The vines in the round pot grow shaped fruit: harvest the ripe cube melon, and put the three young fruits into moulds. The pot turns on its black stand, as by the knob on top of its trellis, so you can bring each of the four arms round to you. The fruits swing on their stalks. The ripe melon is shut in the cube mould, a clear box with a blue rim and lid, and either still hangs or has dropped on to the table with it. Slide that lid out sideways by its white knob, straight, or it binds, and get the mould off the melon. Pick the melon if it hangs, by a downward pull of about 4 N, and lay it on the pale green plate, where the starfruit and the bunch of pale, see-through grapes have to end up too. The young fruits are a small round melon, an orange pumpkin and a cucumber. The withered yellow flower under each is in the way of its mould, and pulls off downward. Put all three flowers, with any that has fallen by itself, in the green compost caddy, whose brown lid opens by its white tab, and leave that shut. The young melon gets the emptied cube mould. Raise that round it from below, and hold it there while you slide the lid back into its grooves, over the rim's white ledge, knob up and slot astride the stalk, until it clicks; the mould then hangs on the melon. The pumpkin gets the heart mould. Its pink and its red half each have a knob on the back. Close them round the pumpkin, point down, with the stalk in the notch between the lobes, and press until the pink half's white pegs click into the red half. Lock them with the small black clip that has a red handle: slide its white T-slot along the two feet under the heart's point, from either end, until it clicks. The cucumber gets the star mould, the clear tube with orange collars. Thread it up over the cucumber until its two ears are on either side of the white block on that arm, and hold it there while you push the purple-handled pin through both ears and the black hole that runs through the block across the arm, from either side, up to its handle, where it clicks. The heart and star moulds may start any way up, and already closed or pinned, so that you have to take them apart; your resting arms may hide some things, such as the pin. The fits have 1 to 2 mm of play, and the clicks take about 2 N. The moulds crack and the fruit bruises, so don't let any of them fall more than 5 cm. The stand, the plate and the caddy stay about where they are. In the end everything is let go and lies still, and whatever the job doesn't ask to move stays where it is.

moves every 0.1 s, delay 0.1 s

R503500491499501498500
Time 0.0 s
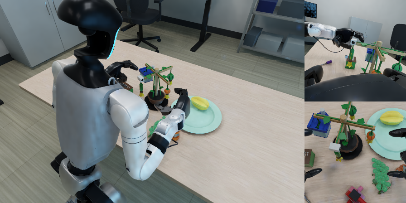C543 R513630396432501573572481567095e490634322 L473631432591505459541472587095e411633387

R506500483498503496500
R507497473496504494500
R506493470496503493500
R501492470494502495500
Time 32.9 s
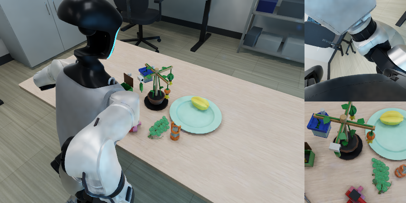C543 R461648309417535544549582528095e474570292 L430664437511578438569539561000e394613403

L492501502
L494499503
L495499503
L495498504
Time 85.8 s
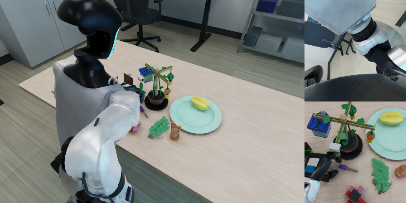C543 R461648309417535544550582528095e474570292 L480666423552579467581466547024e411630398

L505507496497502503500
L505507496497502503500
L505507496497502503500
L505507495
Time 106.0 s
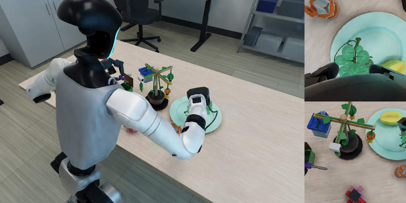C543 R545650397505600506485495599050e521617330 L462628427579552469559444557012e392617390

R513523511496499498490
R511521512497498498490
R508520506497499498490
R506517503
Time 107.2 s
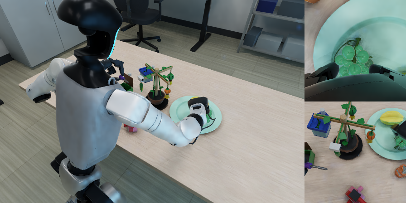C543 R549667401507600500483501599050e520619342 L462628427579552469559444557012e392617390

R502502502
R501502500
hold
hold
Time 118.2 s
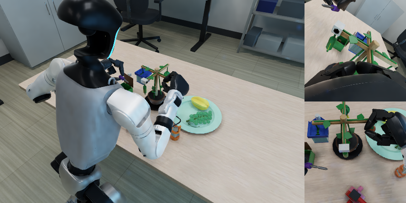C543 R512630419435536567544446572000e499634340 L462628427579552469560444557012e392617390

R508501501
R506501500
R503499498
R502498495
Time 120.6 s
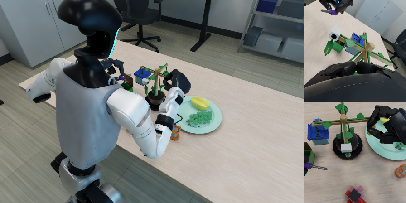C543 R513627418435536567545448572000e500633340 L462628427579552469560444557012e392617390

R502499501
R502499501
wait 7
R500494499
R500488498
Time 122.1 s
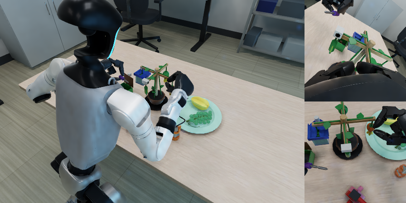C543 R516627413435536567548451573003e500633336 L462628427579552469560444557012e392617390

R508512470499501507520
R509514467498502507516
R509513467499503508524
R510514466498504509522
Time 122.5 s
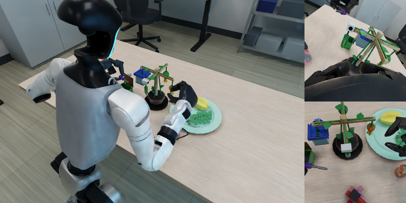C543 R519632403433532567553458573018e498633328 L462628427579552469560444557012e392617390

R510515467498504509517
R511518468497506510525
R511522468496507512522
R510520473496507511517
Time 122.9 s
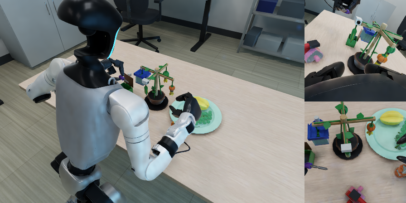C543 R522638392434527570561466571036e494632321 L462628427579552469560444557012e392617390

R509522474497509512523
R509526473496510514520
R507521479497508511516
R506520481497508510511
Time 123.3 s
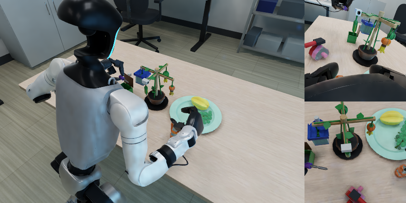C543 R525646384438522575572479566053e491632317 L462628427579552469560444557012e392617390

R503520481497508510508
R503522479497509511506
R502514485498506508505
R502511487499506506505
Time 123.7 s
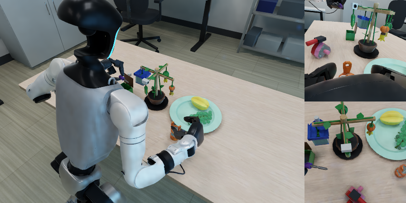C543 R526652378442518579579488561058e489631315 L462628427579552469560444557012e392617390

R501511487498505506505
R500512487498505506505
R500511488498505505500
R500510489499505505500
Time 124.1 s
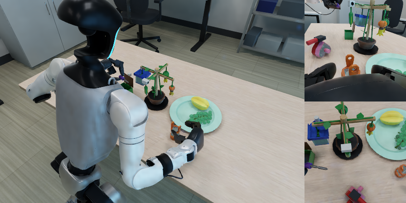C543 R527654375445516582582493557059e487631315 L462628427579552469560444557012e392617390

R500509489499504505500
R500509489498504505500
R499509489498504505500
R499508491498503504500
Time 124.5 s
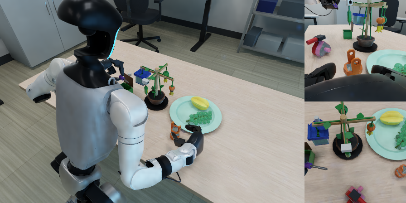C543 R527657373447514584584497554059e487631314 L462628427579552469560444557012e392617390

R499506493499502503500
R499504494
R499503495
R499502495
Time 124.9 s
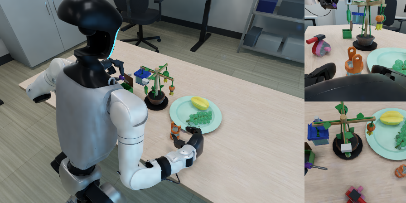C543 R527658372448514584585498553059e486631314 L462628427579552469560444557012e392617390

R499503495
R499503495
R499503496
R499502496
R499502496
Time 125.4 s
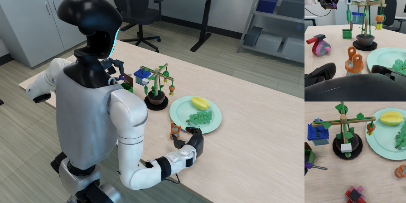C543 R527658372448514584585499553059e486631314 L462628427579552469560444557012e392617390

R498502496
R499502496
R499502496
R499502496
R499502496
R499502496
R499502496
R499502496
R499502496
R499502497
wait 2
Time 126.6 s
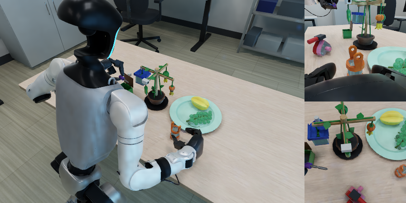C543 R527658372448514584585499552059e486631314 L462628427579552469560444557012e392617390

hold
R496503504
R494505510
R494505509
R494504510
R494505510
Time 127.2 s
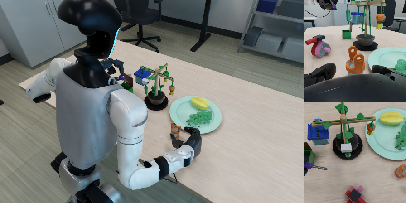C543 R526659373449513585586500552059e485631315 L462628427579552469560444557012e392617390

R494505511
R496503508
R496503507
R495503508
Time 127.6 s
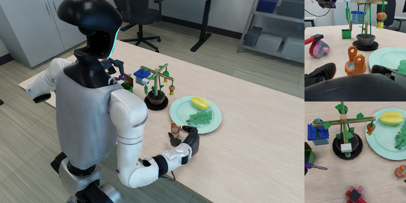C543 R525660376449513585586500552059e485632316 L462628427579552469560444557012e392617390

R495504509
R495504509
R496503508
R497502506
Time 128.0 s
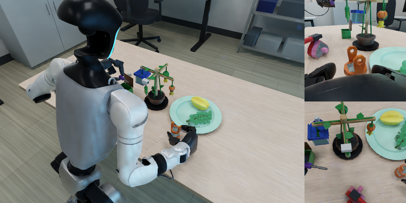C543 R523661378449513585586500552059e484632317 L462628427579552469560444557012e392617390

R498501504
R498501503
R498501503
R498501503
R498501502
R498501502
R499500503
R499500503
R499500502
R499500502
R499500502
R498500502
R498500502
R499500502
R499500502
R499500502
R499500502
R499500502
R499500502
hold
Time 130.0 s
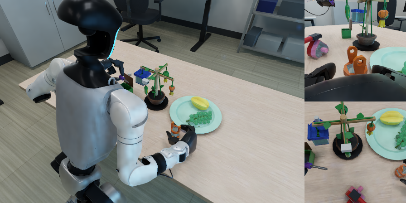C543 R523661379448513585585500552059e484633318 L462628427579552469560444557012e392617390

R499500501500499500460
R500500501500500500460
R500500500500500500460
R500500500500500500466
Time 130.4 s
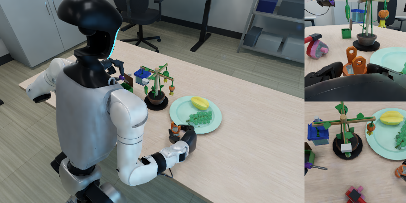C543 R523661379448513585585500552038e484633318 L462628427579552469560444557012e392617390

R500500500500500500466
R500500499500500500466
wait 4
Re510495490
Re521489482
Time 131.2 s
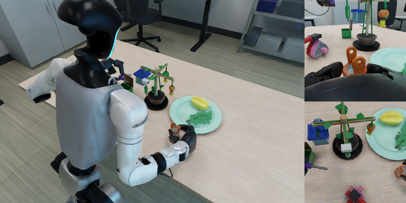C543 R523661379448514584585499552038e485632317 L462628427579552469560444557012e392617390

Re530484478
R497501501501500503490e532482482
R497502501502501503490
R498502501501501503490
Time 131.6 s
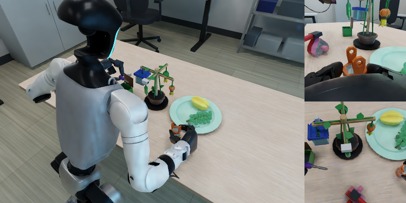C543 R523661379447516583584499554038e494628311 L462628427579552469560444557012e392617390

hold
hold
R502501499
R502501499
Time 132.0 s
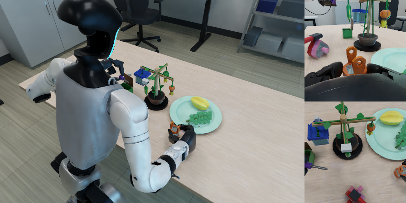C543 R522661379447513584585499553038e495627310 L462628427579552469560444557012e392617390

R502501499
R502501498
R502501498
R502501499
R502501499
R502501499
R502501499
R502501499
R501501499
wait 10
R502494499
R503489499500501499490
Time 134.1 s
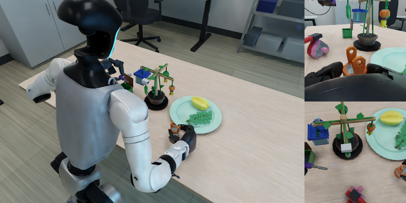C543 R522661379447514584585500553038e495627310 L462628427579552469560444557012e392617390

R494480507502500499490
R484473517504499500490
R474474524506498501490
R466482526505498502490
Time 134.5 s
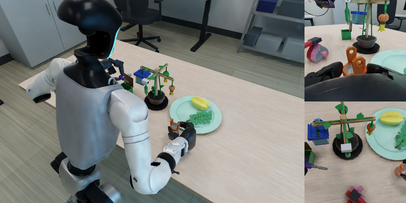C543 R521657381449515585586500552038e495626309 L462628427579552469560444557012e392617390

R469488523505498502490
R467490523505498502490
R465490525505498502490
R467489524505498503490
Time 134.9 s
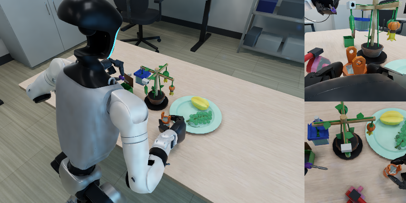C543 R511654388449510585586502551038e492628311 L462628427579552469560444557012e392617390

R467489526504498502490
R467490529503498503490
R469490527503497502490
R473491524501496501490
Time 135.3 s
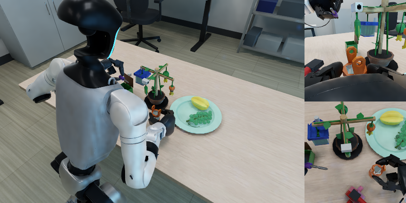C543 R501653396449507585586504551038e488631316 L462628427579552469560444557012e392617390

R476492523501496499490
R477491525501495499490
R476492524501495499490
R479493523499495498490
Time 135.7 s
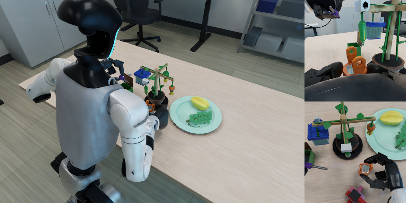C543 R495652403446510584584504554038e488634322 L462628427579552469560444557012e392617390

R481493522499495497490
R483493522499494495490
R484493520500494495490
R486493516501495497490
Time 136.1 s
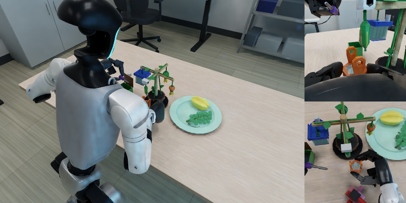C543 R491652410444516581582503557038e488635329 L462628427579552469560444557012e392617390

R491493513502497499490
R495492513503498500490
R498490513504498501490
R497490510504498501490
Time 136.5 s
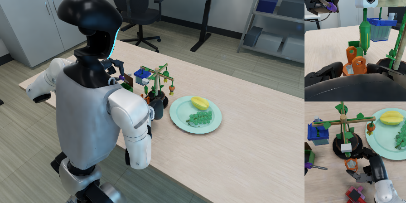C543 R490652413443519580582503558038e488636332 L462628427579552469560444557012e392617390

R497491509504497501490
R496490511505497502490
R498489513505497502490
R497489512505498502490
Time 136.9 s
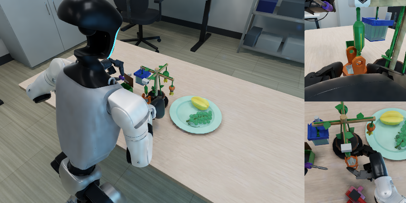C543 R492652414443519580582502558038e489636334 L462628427579552469560444557012e392617390

R495489509505498501490
R493490507504497501490
R493489507505497501490
R493489506504497501490
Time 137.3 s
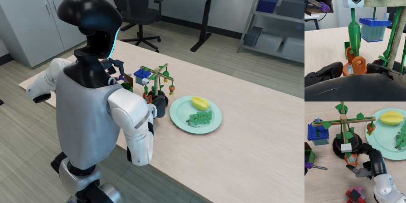C543 R493652416443518580582503558038e490636335 L462628427579552469560444557012e392617390

R494490506504498501490
R493489506505498500490
R493488506505497500490
R493488506505497501490
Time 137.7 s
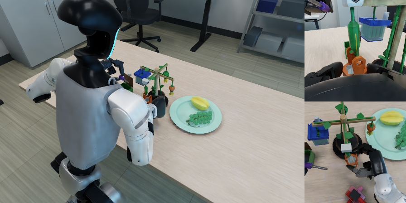C543 R493652416443518580582503557038e490636335 L462628427579552469560444557012e392617390

R493489506505497501490
R493489506505497501490
R493489506505497500490
R493490506504498500490
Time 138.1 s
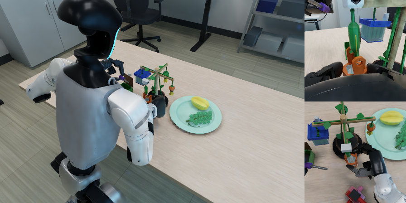C543 R493652416443518580582503558038e490636335 L462628427579552469560444557012e392617390

R493490506504498500490
R493490506504498501490
R493490506504497501490
R493489506504497501490
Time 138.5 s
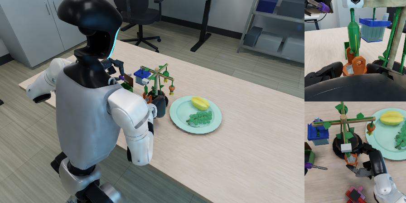C543 R493652416443518580582503557038e490636335 L462628427579552469560444557012e392617390

R493489506504497501490
R493490506505497501490
R493489506505497500490
R493489506505497500490
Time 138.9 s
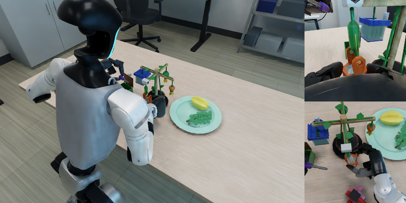C543 R493652416443518580582503558038e490636336 L462628427579552469560444557012e392617390

R493490505504498500490
R493490505504498501490
R493489505504497501490
R493489506505497501490
R493489506505497500490
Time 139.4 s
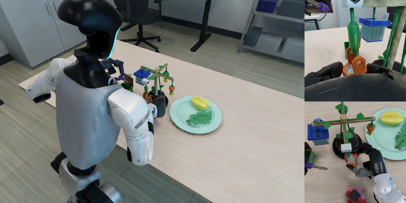C543 R493652416443518580582503558038e490636336 L462628427579552469560444557012e392617390

R493489506505498500490
R493490505504498500490
R493490505504498501490
R492490505504497501490
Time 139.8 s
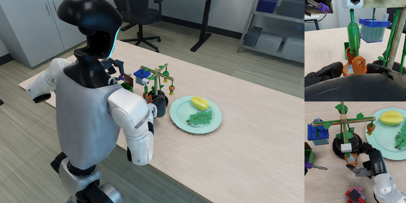C543 R493652416443518580582503557038e490636336 L462628427579552469560444557012e392617390

R492490506504497501490
R493489506504497501490
R493489506505497501490
R493489506505497501490
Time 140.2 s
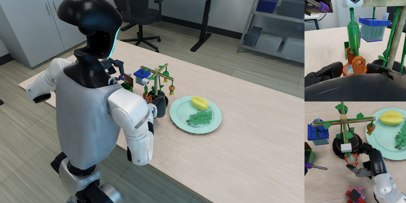C543 R493652416443518580582503557038e490636336 L462628427579552469560444557012e392617390

R493489506505498500490
R493490505504498500490
R493490505504497500490
R492490505504497501490
R492490505504497501490
R492489506505497501490
R492489506505497501490
R492489506505497501490
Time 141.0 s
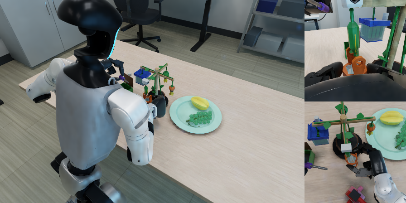C543 R493652416443518580582503557038e490636336 L462628427579552469560444557012e392617390

R492490505504497501490
R492490505504497501490
R494491505504498500490
R495492504503498500490
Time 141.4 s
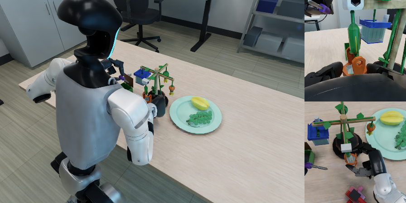C543 R493652416442517580581503558038e490636336 L462628427579552469560444557012e392617390

R495492504503498500490
R494492504503498500490
R494492504503498500490
R495492504503498500490
R495492504503498501490
R495492504503498501490
R495492504503498500490
R495492504503498500490
R495492504503498500490
R495492504503498500490
R495492504503498500490
R495492504503498500490
R495494504503499501490
R497497502
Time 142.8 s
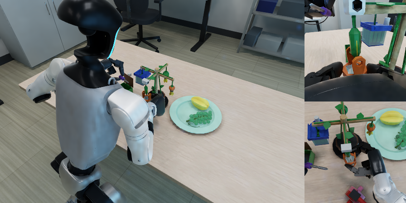C543 R492650417442516580581502559038e490636336 L462628427579552469560444557012e392617390

R498498502
hold
hold
hold
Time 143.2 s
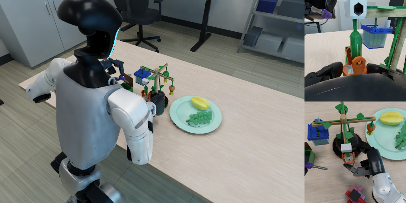C543 R491650417441514580581501559038e489636336 L462628427579552469560444557012e392617390

hold
R500498500
R501495499
R501493499
R501492500
R502492500
R502492500
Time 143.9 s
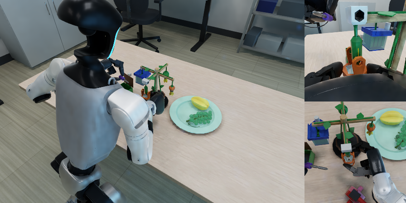C543 R491648417441514580581501559038e489636336 L462628427579552469560444557012e392617390

R502491499
R501490499
R501488500
R501488500
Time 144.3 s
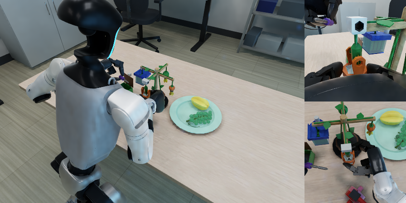C543 R491645417441515579580501559038e490636337 L462628427579552469560444557012e392617390

R501487500
R501487500
R502491500
R502496500
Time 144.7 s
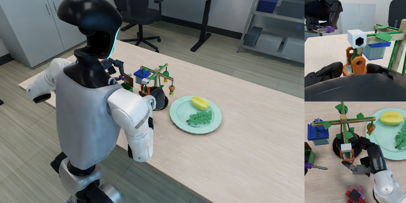C543 R491641417441514579580501560038e490636339 L462628427579552469560444557012e392617390

R502500499
hold
R502499500
R502499500
R502499500
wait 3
